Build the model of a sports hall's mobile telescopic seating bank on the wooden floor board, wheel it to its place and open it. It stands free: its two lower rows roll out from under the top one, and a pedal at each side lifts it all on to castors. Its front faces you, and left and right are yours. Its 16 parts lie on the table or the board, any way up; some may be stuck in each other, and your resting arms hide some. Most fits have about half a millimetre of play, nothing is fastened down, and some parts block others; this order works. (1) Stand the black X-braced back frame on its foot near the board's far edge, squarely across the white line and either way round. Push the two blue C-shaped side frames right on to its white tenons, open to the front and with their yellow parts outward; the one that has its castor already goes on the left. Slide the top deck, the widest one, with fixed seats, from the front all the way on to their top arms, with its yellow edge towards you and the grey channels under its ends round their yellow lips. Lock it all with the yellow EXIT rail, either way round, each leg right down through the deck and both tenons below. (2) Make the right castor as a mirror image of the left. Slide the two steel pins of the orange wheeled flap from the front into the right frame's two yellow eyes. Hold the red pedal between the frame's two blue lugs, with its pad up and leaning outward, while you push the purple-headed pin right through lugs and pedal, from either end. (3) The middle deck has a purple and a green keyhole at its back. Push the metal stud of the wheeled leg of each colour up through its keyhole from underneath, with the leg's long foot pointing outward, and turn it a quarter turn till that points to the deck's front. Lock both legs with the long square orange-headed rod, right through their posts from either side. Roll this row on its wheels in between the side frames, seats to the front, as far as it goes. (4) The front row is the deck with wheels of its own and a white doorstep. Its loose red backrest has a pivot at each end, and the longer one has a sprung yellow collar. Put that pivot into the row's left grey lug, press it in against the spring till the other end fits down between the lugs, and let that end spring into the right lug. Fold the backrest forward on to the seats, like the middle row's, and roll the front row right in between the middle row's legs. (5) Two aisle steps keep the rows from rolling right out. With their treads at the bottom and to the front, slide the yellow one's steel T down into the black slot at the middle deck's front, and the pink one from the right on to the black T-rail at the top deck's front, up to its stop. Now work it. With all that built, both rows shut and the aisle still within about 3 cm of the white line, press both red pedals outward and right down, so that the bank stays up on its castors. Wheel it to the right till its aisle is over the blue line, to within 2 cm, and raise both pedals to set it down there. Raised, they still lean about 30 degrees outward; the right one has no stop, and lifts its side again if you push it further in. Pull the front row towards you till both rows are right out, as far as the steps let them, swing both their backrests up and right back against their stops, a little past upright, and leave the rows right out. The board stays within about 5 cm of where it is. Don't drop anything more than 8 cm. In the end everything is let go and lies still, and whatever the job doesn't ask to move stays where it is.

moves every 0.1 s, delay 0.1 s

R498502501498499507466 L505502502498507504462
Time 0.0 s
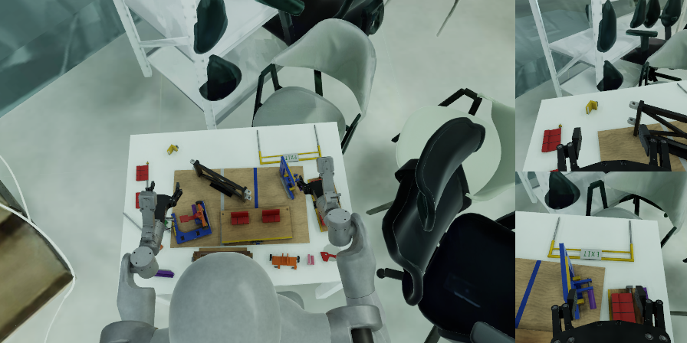C567 R542777364486559580598497520071e574767240 L428775357505526596600500495070e422767215

R496504502495498514466 L511503503496513508462
R498505504494498517477 L511503505496515510473
R497504505494498517494e505499508 L512503505496516510492
R498505504494498517500e509497508 L511503505495516510500
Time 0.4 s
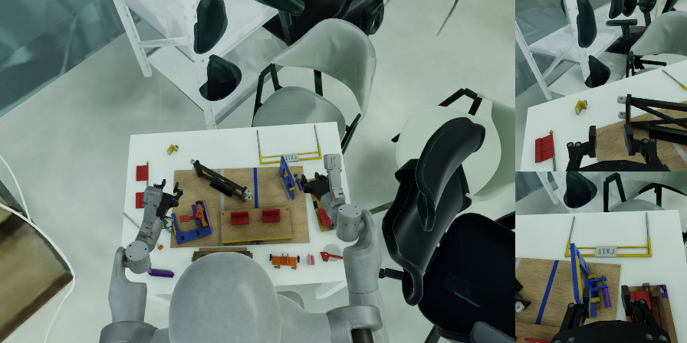C567 R540779364471560575596518523038e573767242 L432776358519532593597509477033e413765219

R501505505494498516500 L511503505495515510500
R500505505494498516500 L512503505496515510500
R498505505494498517500 L512503505496516510500
R497505504494498517500e514494507 L511503505496516510500
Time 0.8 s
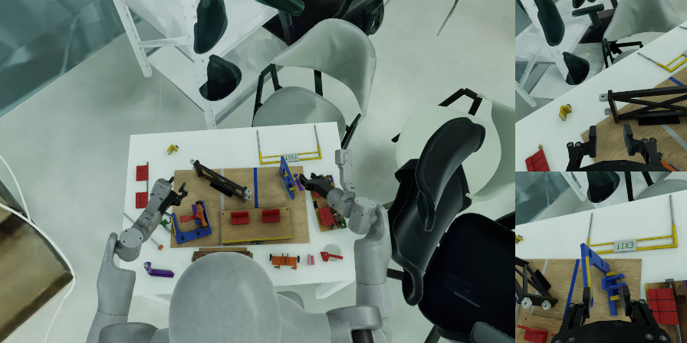C567 R538781366451557566586546523037e576766246 L438778360536544582585520452033e400760229

R497505504494498517500e519491507 L510503506496516511500
R501507504494498515500 L511503505495515511500
R499506504494497516500 L510502506495515510500
R498505504494497517500e514492510 L511502506496516510500
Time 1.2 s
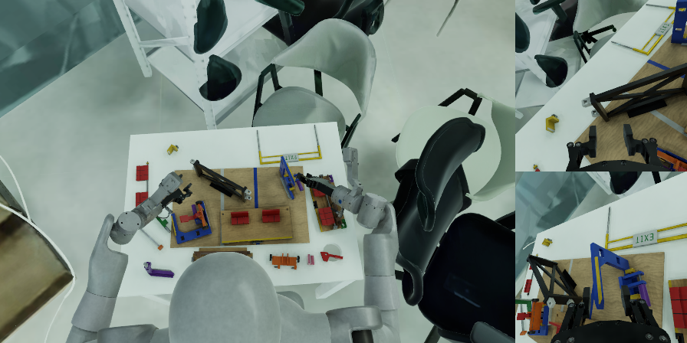C567 R535783367435548559570568521037e580764249 L443780361547556569569526432033e391755241

R499505505494498517500e518490510 L510502506496516510500
R500507504494498515500 L511502506496515510500
R499506504494498516500 L510502506496515510500
R497505504494497517500 L511502506496516509500
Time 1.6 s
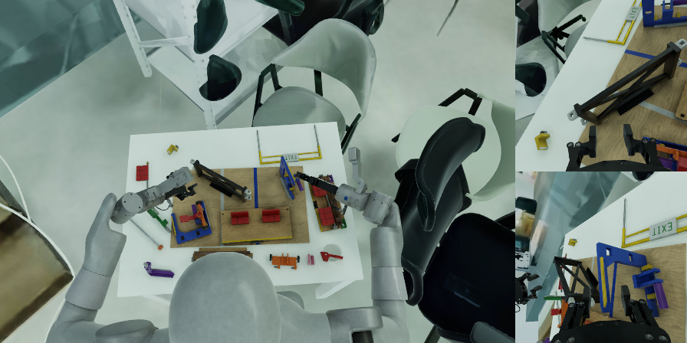C567 R534784368424537553553583517037e584761253 L447782363552565555550529419033e387749253

R497506504494497516500e515489516 L510502506496515510500
R497505505494497516500e516487517 L512502506496515510500
R501508504493497515500 L514501506496516509500
R498505505494498516500 L513501507496516509500
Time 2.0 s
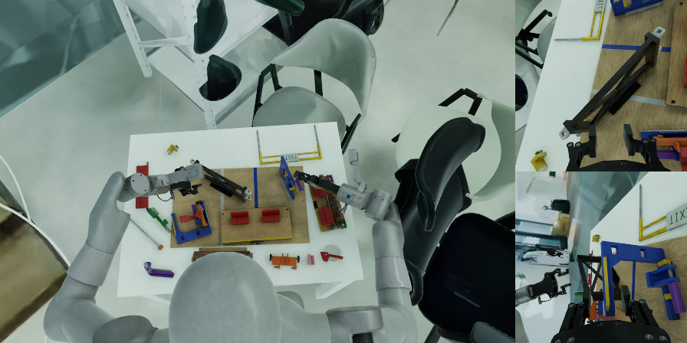C567 R532787369413520546527596510037e587758260 L452784364552577536523527407033e388743268

R497504505494498517500 L512501506496516509500
R495505504494497517500e501491525 L512501506496516509500e510475536
R496505505494497517500e500490529 L513502506496515510500e511472536
R500504505496498508500 L510502506496515511500
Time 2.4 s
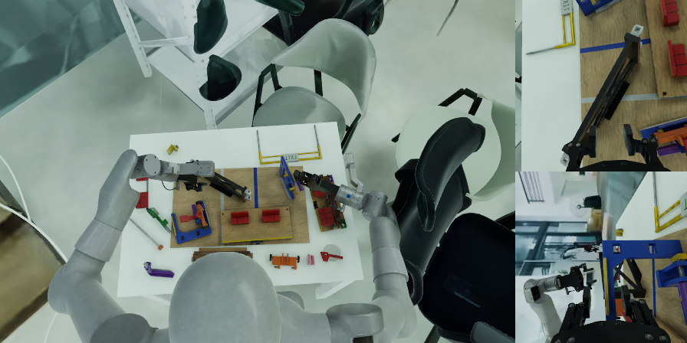C567 R530788369409503542504600502037e586757267 L457785366549585521502523403033e392736280

R500501504 L512502505496516510500
R499499501 L513501506496516509500
Re507494501 L513502506495516509500e526466533
Re509493502 L511501505496514509500e525460531
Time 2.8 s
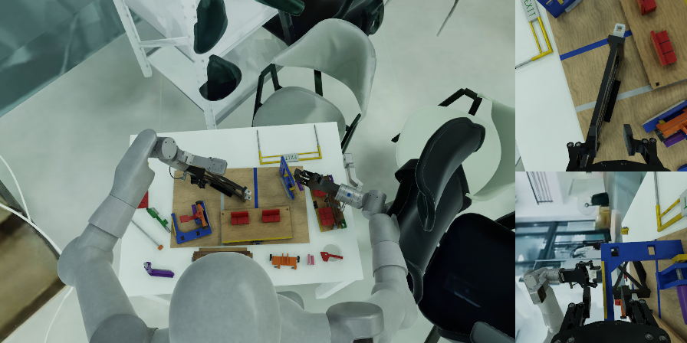C567 R530788370409499541499600500037e586755271 L463787367540592501473513404033e402726294

R502502500 L505501507498511510500
L505501505498510508500
L506501503497509506500
L504501504498509506500
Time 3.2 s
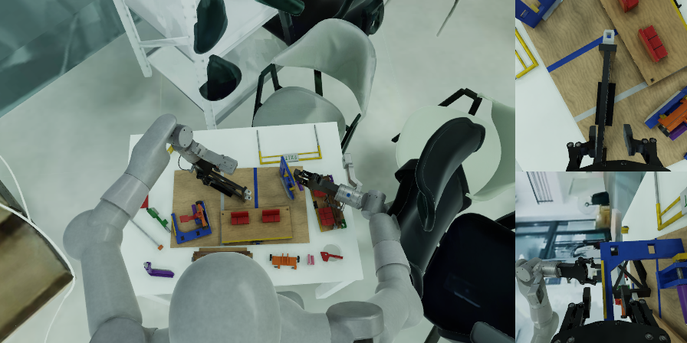C567 R530789370409500541500600500037e588754272 L465787368531595493460506409033e410715303

Re507493502 L504501504498509507500
Re508492502 L504501503498507506500
L500500503500504504500
L498500502
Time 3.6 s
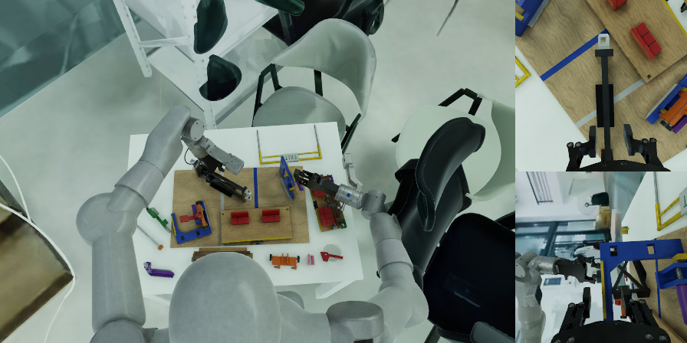C567 R530789370409500541500600500037e589752272 L467788370523597487450500414033e421708308

hold
hold
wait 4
R494500503 L502508500
R489501506 L503514500
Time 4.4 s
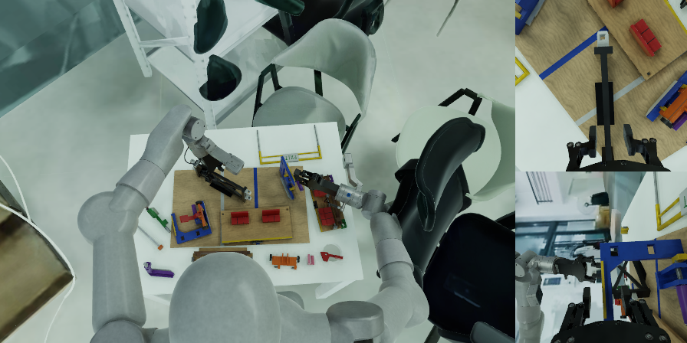C567 R530789371409500541500600500037e589752273 L467788370523597487450501414033e422708308

R486501506 L504516498
R490501504 L503510499
R492501502 L502508499e506497501
R493501502e502497503 L502508499e505495501
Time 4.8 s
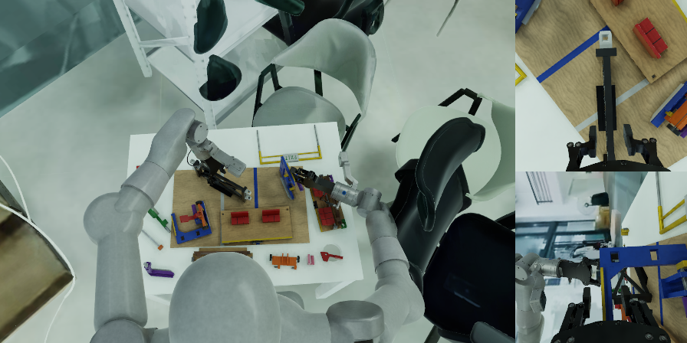C567 R526789372409500541500600500037e587753274 L468793370523596487450501414033e424710308

R493500502e503496504 L498508500
R497501501 L500505500
R496500502 L501503499
R494500503
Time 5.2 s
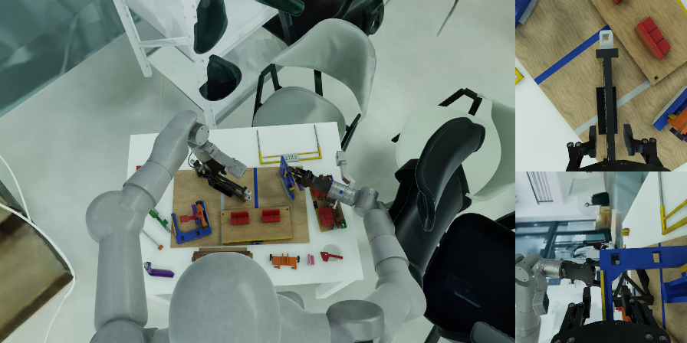C567 R524789373409500541500600500037e587752276 L468795370522597487449501414033e425709308

R493500503
R495500502500500500463 L500501499500500500467
R497500500500500500463 L500501499500500500467e502495501
R498500499500500500475 L499501500500500500479e502495501
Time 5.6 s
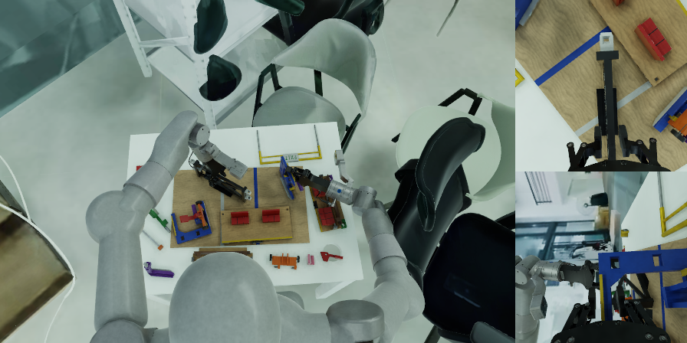C567 R523789374409500541500600500013e587752276 L469795369523596487450501414008e425708308

R499501499500500500488 L497500501500500501493
R499500499500500500488 L499500501500500501493
R499500499500500500488 L499500501500500501493
hold
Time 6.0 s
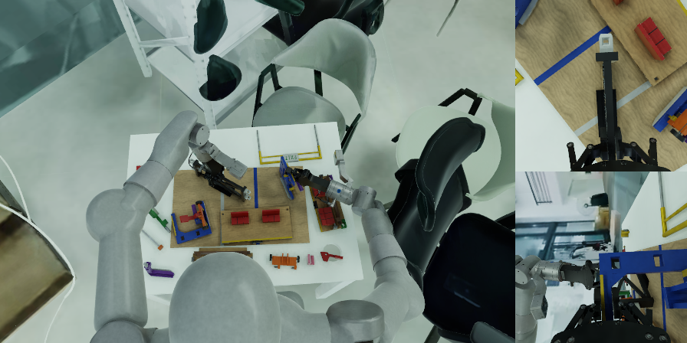C567 R523789374409501541500600500013e587752276 L469795369522597487449500414008e426707309

hold
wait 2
R497490500500501500490 L499489501500497500493
R495480499500502500490 L499479503500494500493
R484485495501508501490 L500483508500488499493
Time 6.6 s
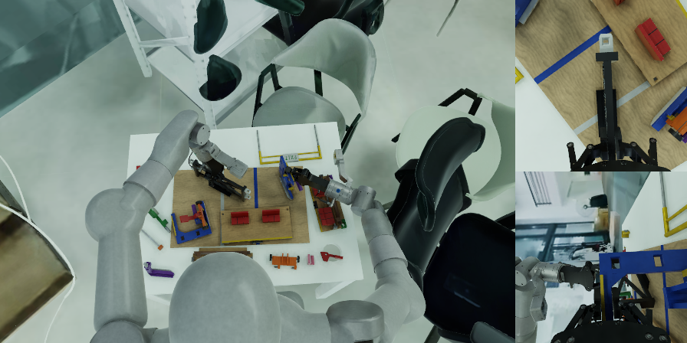C567 R522785374410501543501600500013e587754272 L468792370522597488453500412008e425706309

R474498492500514500490 L501493511500483499493
R466507486499515501490 L500500511500481499493
R468505486499513502490 L500500509500483499493
R478503490499508502490 L500500505500489500493
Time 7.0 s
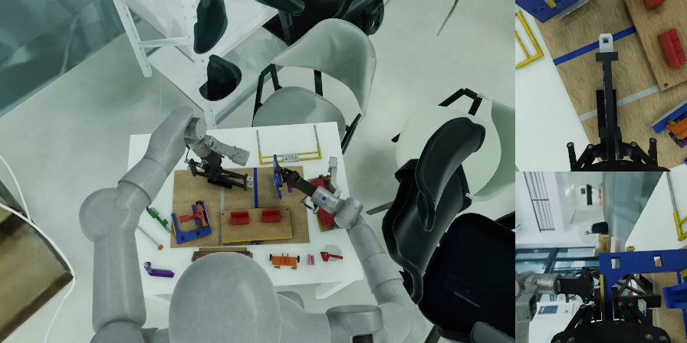C567 R513785373420501559502600500013e588757261 L468790374524597493474500404008e423705309

R482502493500505501490 L501500505500491500493e500494500
R483502497500504501490 L501500505500491499493e500494500
R482502497500503501490 L499499506501492500493
R485502497500503501490 L500499504500493500493
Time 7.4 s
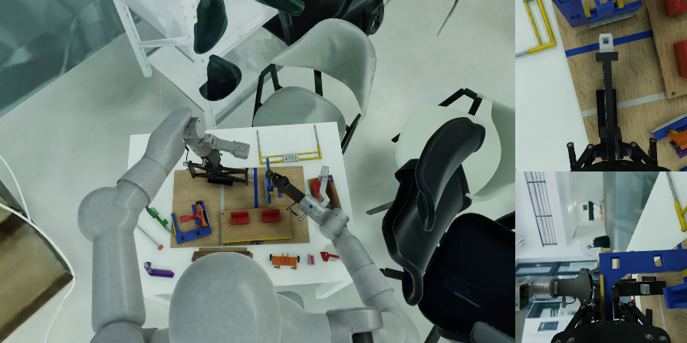C567 R506786370425501566500600500013e584761255 L468791376525597497487500401008e423704309

R488501497 L500499503500495500493
R492501498 L501499503
R496500499 L502501502500496499493
R498500500 L502504503500494499493
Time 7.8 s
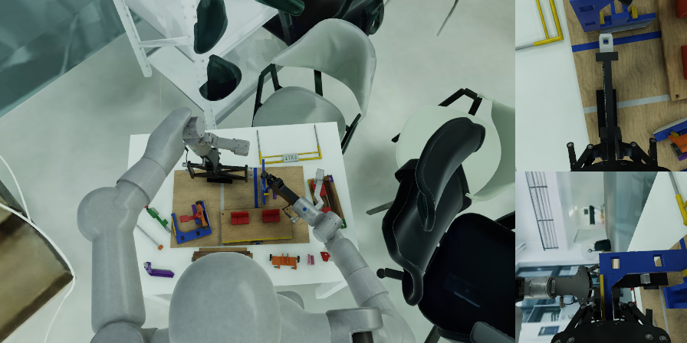C567 R503787370426500568500600500013e582762254 L468791377525597499495500400008e423704308

R498500500 L502506503500493499493
R498500500 L501506504500493499493
R498499500 L501503503500495499493
R498499500
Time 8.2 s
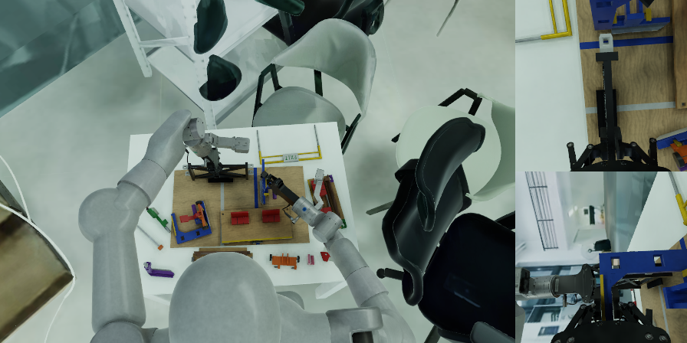C567 R503787370426500568500600500013e582762254 L468794378525597501503500400008e423705308

L502499500
hold
hold
hold
hold
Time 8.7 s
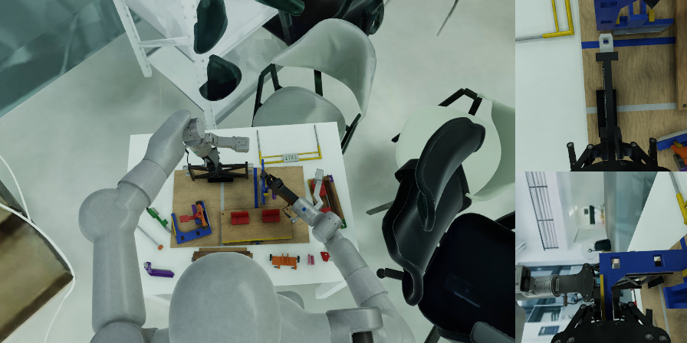C567 R503787370426500568500600500013e582763254 L468794379525597501504500400008e423705308

hold
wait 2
R496502501500501499490 L500501500
R493503501 L501503501
R492502501 L501503500
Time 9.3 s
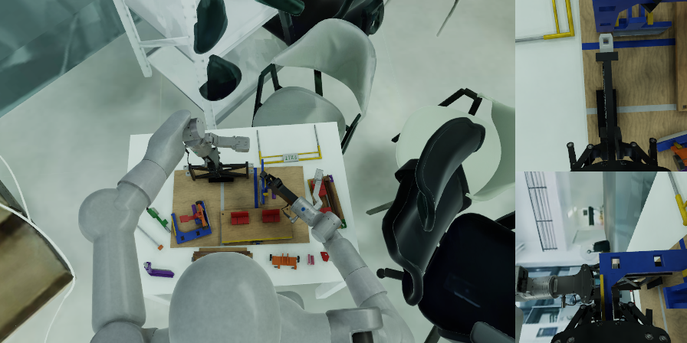C567 R501788370427501568501600500013e581763254 L468794379526597501504500400008e423706308

R493502501 L502503500
R494504502 L502503500
R494504502 L502503500
R495502502 L502502500
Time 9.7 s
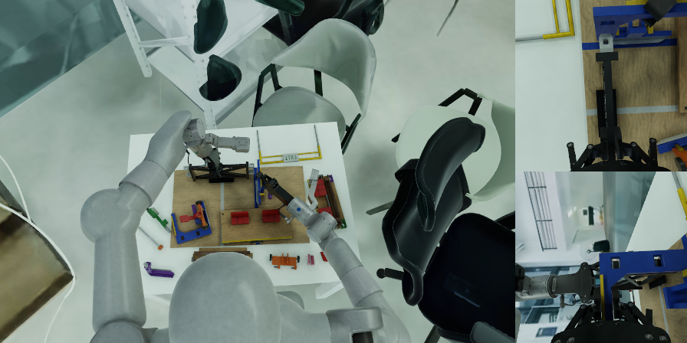C567 R498789370427501568501600500013e579764255 L468795379526597501504500400008e423706308

R498501501 L502501500
hold
hold
hold
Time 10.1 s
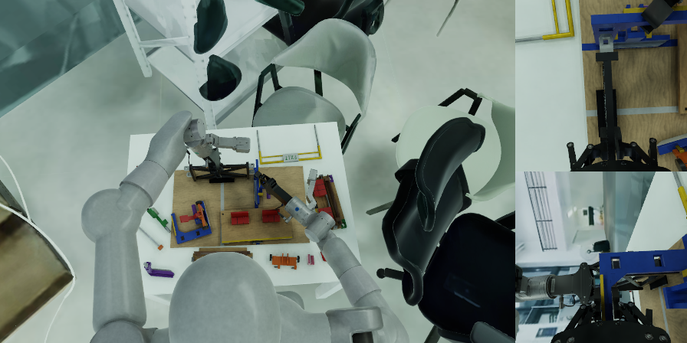C567 R498789371427501568500600500013e578764256 L469795379526597501504500400008e424706308

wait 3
R497500500
R494501500500499501490
R494501500
R494500500
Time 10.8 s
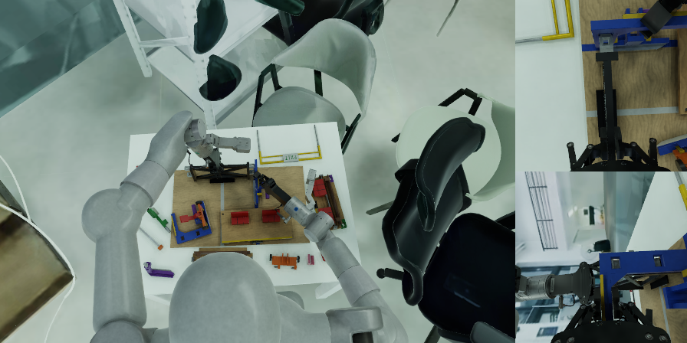C567 R497789371426500568500600500013e578764256 L469795379526597501504500400008e424707308

R493499500
R494500500
R493500499
R493500499
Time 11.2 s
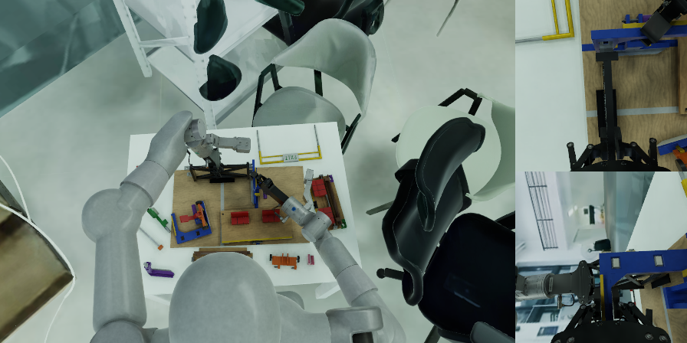C567 R494789371426500568500600500013e577765256 L469795379526597501504500400008e424707308

R494500499
R493499499
R492499500
R492499499
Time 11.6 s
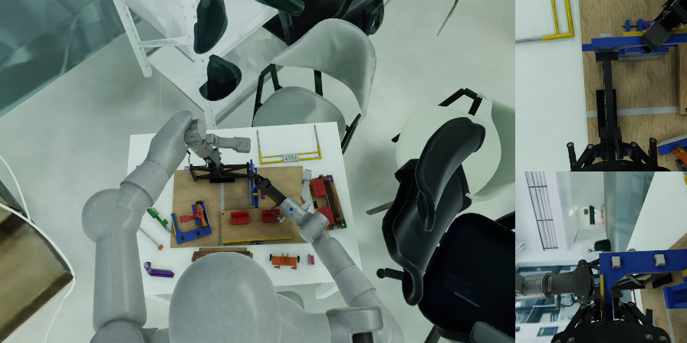C567 R493789370426500568500600500013e576765257 L469795379526597501504500400008e424707308

R496500499
R497500499
R497500499
R497499499
R497499499
R497500499
R497499499
R497499499
R498500499 L500501500499501499518
R500500500 L500501500499501499518
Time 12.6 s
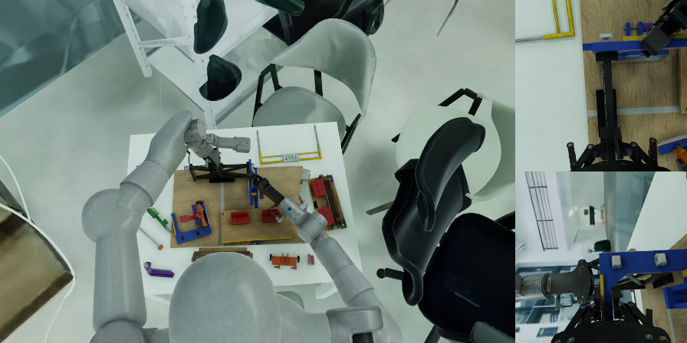C567 R492789371427500568500600500013e575765257 L469795379526597501504500400009e424707308

L500500500500500500515
L498500501
L493486502
L489472502
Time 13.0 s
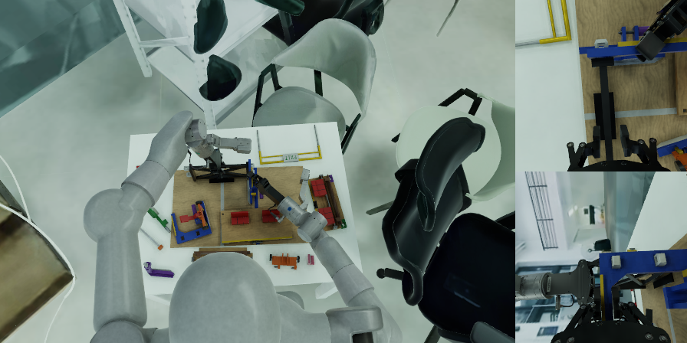C567 R492789371426500568500600500013e575765257 L469794378527596500502499400024e422705308

L483465500502497499528
L481467496503496498528
L478469494504495497518
L479483485503496494500
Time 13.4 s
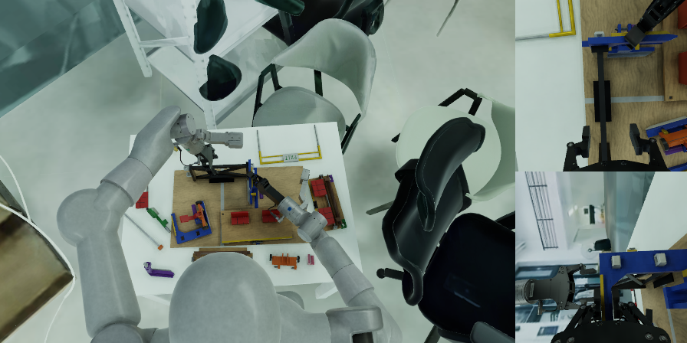C567 R492789371426500567500600500013e575765257 L463781376529596504507502400052e410699304

L476497477502496492500
L475506473501495492500
L477509472501496492500
L478512471501496492500
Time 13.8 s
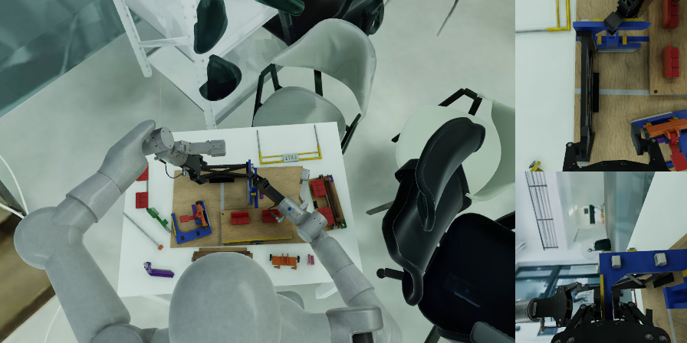C567 R492789371426500567500600500013e575765257 L455781365540591508512504401052e393698294

L478513471501496492500
L485509482500498496500
L486509483500498496500
L484511477501497493500
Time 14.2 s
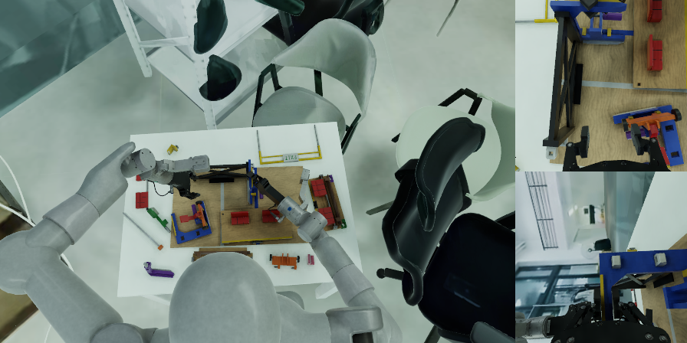C567 R492789371426500567500600500013e575765257 L450785357546588511515504401052e383700285

L477514471500496492500
L484510481500497495500
L484510482500497495500
L483511477501497493500
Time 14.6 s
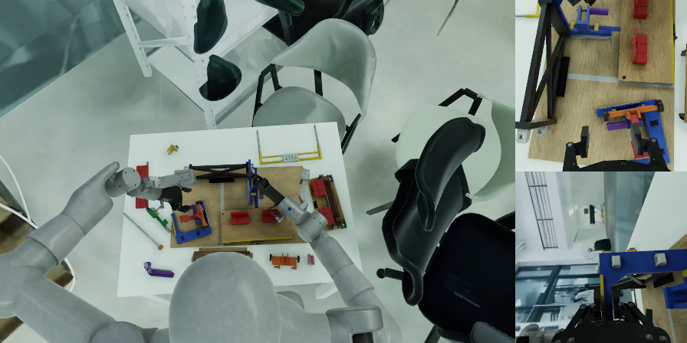C567 R492789371426500567500600500013e575765257 L445789347556582514519504402052e375703273

L477515471500496493500
L484510481500497496500
L484510482500497496500
L483511477501497493500
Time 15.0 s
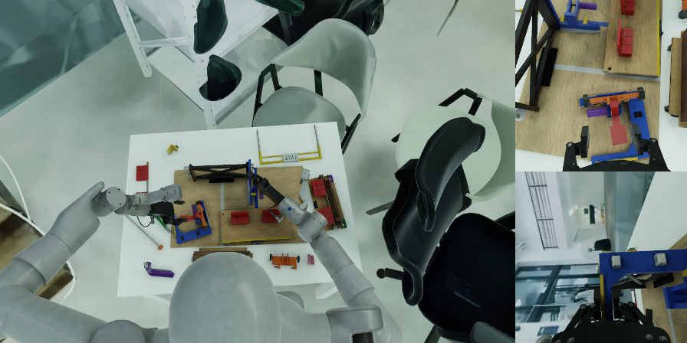C567 R492789371426500567500600500013e575765257 L440792339561577516522503403052e370705264

L477516470500496493500e489507467
L484511481500497496500
L488514481500497495500
L489518477501497493500
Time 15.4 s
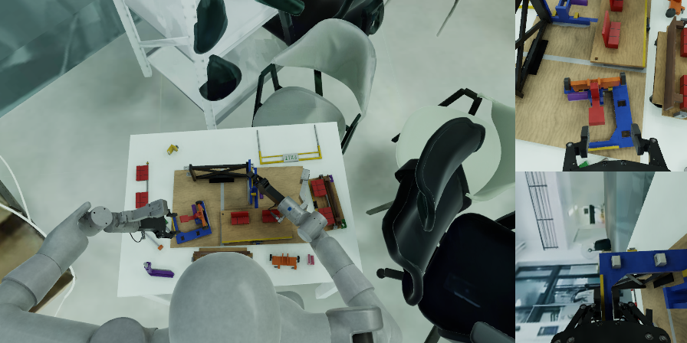C567 R492789371426500567500600500013e575765257 L435796330568571519526502403052e367706255

L484523473499496494500
L488515484499497497500
L499513496
L508513503
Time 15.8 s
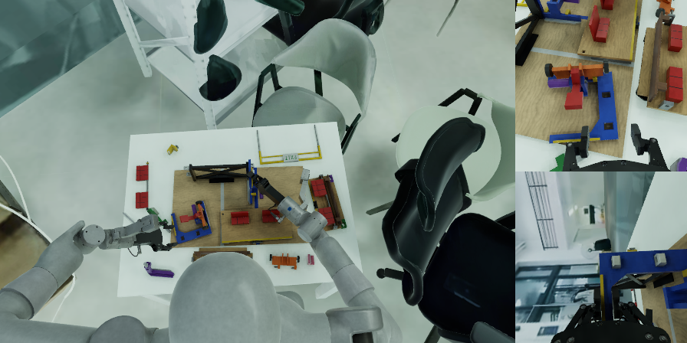C567 R492789371426500567500600500013e575765257 L432802323572566522529500404052e367708251

L511514502
L507512501
L505510501
L504509501
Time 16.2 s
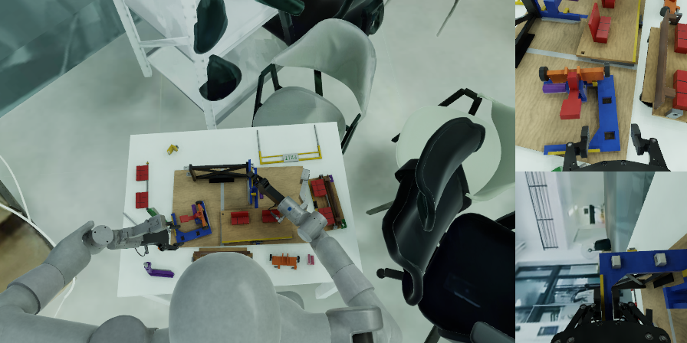C567 R492789371426500567500600500013e575765257 L436806324572566522529500404052e368710254

L503508501
L502507501
L502507502
L503507502500500500500
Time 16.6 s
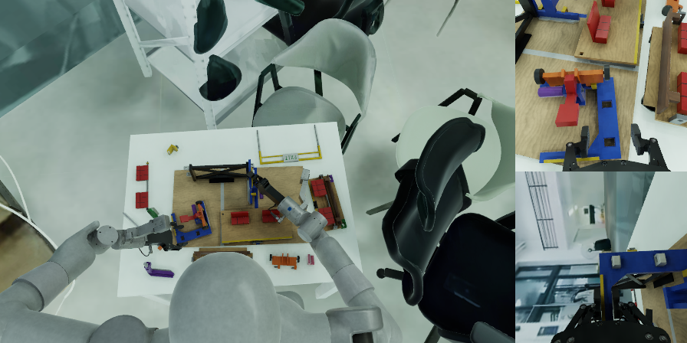C567 R492789371426500567500600500013e575765257 L439809324572566522529500404052e368711257

L501506501
L498504500
L497502500
L497502500
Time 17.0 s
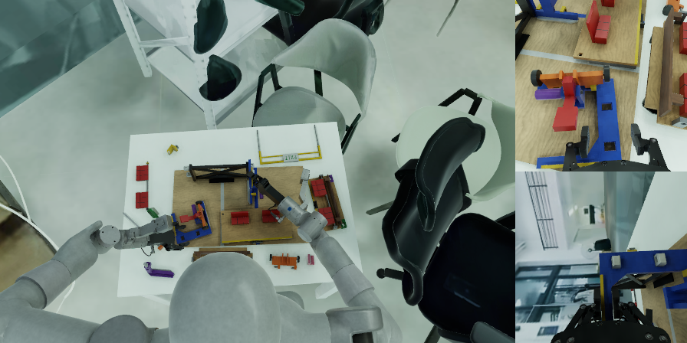C567 R492789371426500567500600500013e575765257 L439810324572565522529500404052e369712258

L497502501
L497502501
L497501500
L497501500
L497501500
L497502500
L497502500
L497502500
L497501500
L497501501
L497501501
L498501500
L498501500
L498501500
L498501500
L498501500
L498501500
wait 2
L503505502
L507509503
L510509502
L508508501500499500500
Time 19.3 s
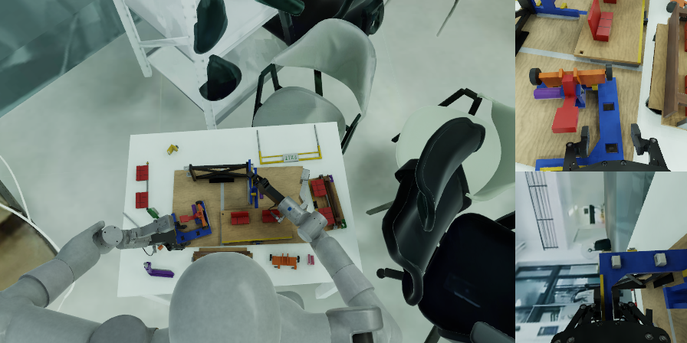C567 R492789371426500567500600500013e575765257 L441812325572566522529501404052e369713259

L505505501
L505505500
L506505502
L506505502
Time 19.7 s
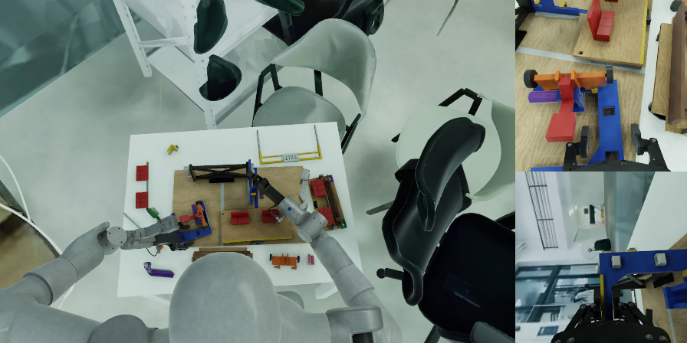C567 R492789371426500567500600500013e575765257 L443814326572566523530501405052e370715261

L505504501
L504503501499500500460
L502502501499500500460
L502501500500500500460
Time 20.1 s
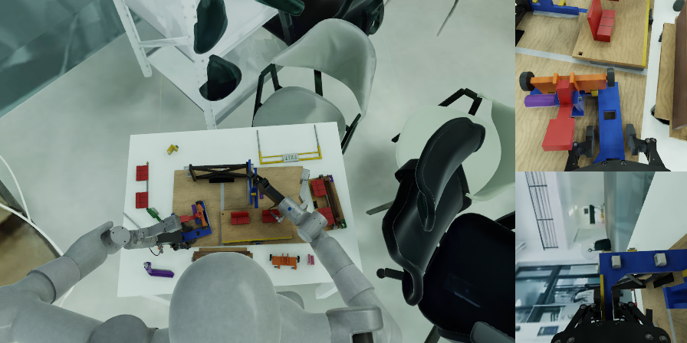C567 R492789371426500567500600500013e575765257 L444816326572566523530500405034e371716262

L501500500500500500473
L501500500500500500473
L501500500500501500473
hold
hold
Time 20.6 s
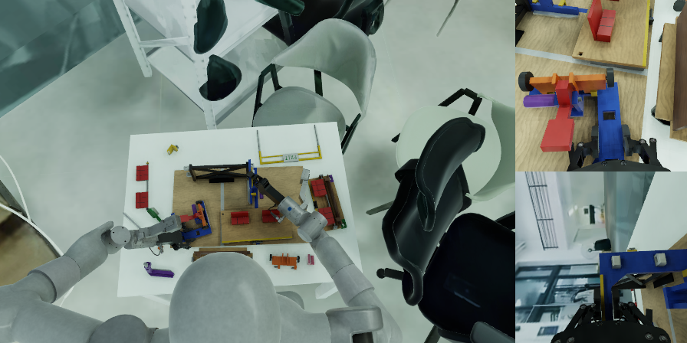C567 R492789371426500567500600500013e575765257 L444816326572566523530500405028e371715262

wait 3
L500488501502502500490
L500477502503503501490
L499478507508507502490
L499486510513511503490
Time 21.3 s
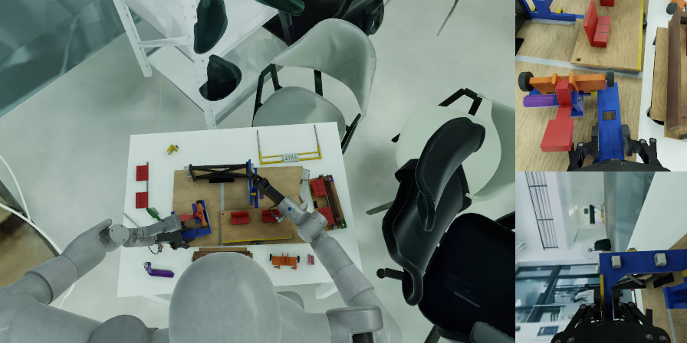C567 R492789371426500567500600500013e575765257 L444811326572566521525504403028e370714261

L499491510514512504490
L499492511513512504490
L500491512513512504490
L500491512514512504490
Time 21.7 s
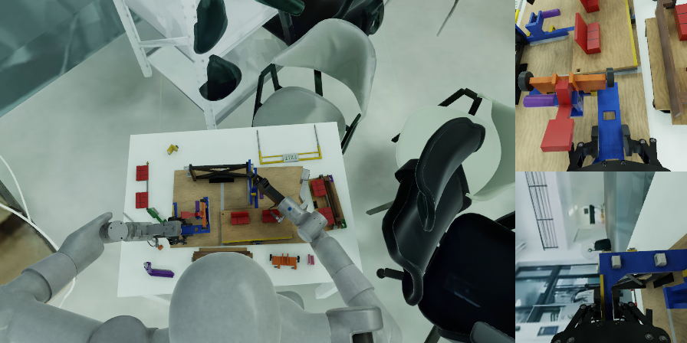C567 R492789371426500567500600500013e575765257 L443808329571568521506523403028e370712262

L500491512514512503490
L500491511513513504490
L499491512513512504490
L500490512514512503490
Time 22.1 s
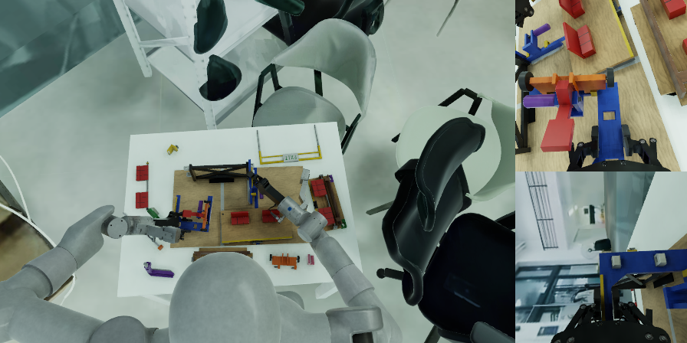C567 R492789371426500567500600500013e575765257 L443806332570569520486540410028e371711264

L500491511514512503490
L500491511514512504490
L500491512513512504490
L501490512513513503490e501503501
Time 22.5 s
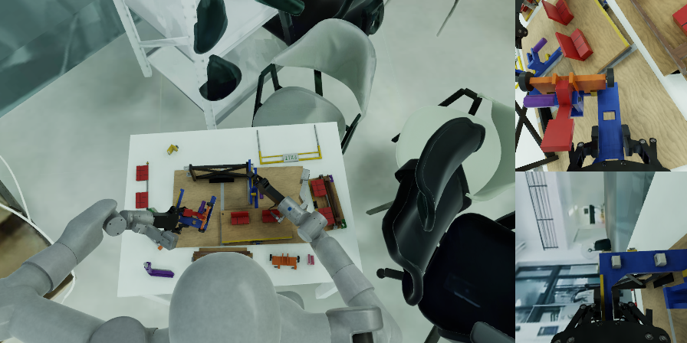C567 R492789371426500567500600500013e575765257 L442804336569570520467555423028e371711265

L501490511514513503490e501504500
L500492510513512503490
L500492509513512504490
L500491511513512504490
